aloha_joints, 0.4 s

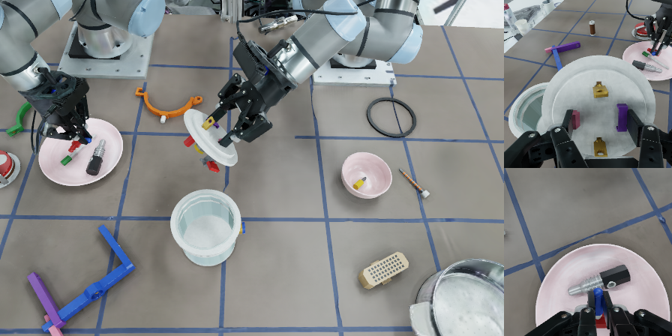R joints 63 -98 141 -133 -74 -96, 386 -335 83, 11 26 -96, 93 -37 1, 12. L joints -101 -96 -131 -5 51 47, 456 -16 219, 35 -70 -62, -92 -38 -9, 62. Camera 876 14 801, -50 5 -86, 1 100 5
[-1.756, -1.683, -2.285, -0.094, 0.891, 0.813, 0.71, 1.097, -1.709, 2.453, -2.317, -1.285, -1.682, 0.14]

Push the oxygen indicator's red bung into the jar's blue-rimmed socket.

[-1.994, -1.749, -2.154, -0.623, 1.376, 0.990, 0.25, 1.097, -1.709, 2.454, -2.317, -1.285, -1.682, 0.00]
